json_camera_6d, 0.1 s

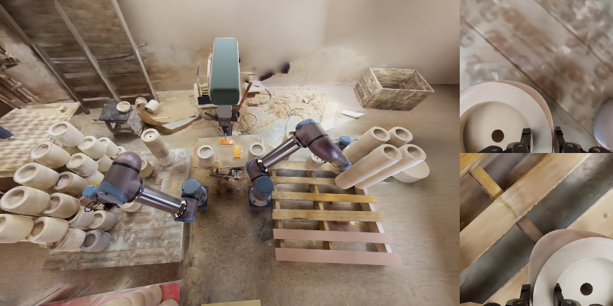R 820 66 1440, -1 52 85, -71 -61 36, 25. L -816 384 1227, -1 52 86, -71 60 -37, 26. Camera 1403, 0 -52 -86
{"right": {"position": [0.820, 0.066, 1.440], "rotation": [-0.708, 0.601, -0.370, -0.706, -0.607, 0.365], "gripper": 0.025}, "left": {"position": [-0.816, 0.384, 1.227], "rotation": [0.708, 0.607, -0.361, -0.706, 0.605, -0.369], "gripper": 0.026}}

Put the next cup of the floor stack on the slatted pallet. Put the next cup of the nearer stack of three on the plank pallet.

{"right": {"position": [0.818, 0.070, 1.448], "rotation": [-0.708, 0.600, -0.373, -0.706, -0.608, 0.363], "gripper": 0.000}, "left": {"position": [-0.815, 0.389, 1.234], "rotation": [0.709, 0.605, -0.363, -0.706, 0.606, -0.368], "gripper": 0.000}}
